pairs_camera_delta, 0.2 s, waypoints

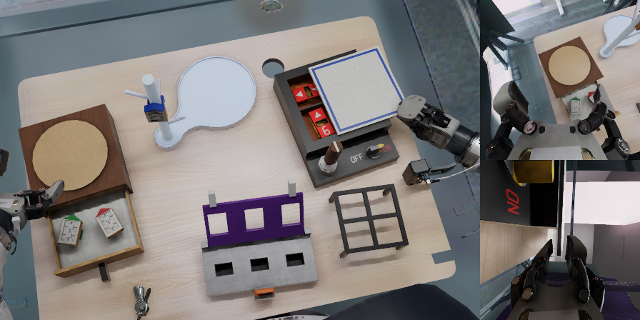R 328 -104 1061, -82 -52 25, -6 -36 -93, 23. L -365 29 887, 5 -57 82, 100 9 0, 126. Camera 1029, 0 -32 -95

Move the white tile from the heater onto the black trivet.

R: position x=-1 y=-1 z=-1 rotation rx=+0.1 ry=+0.0 rz=+0.2 grip=-23
